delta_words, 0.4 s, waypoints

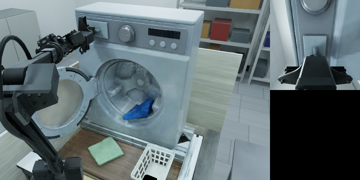R -135 187 649, 31 0 95, 0 100 0, 7. Camera 613, 0 53 85, 100 0 0

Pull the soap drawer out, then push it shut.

R right 2 up 1 away 2 tipaway 0 open 24
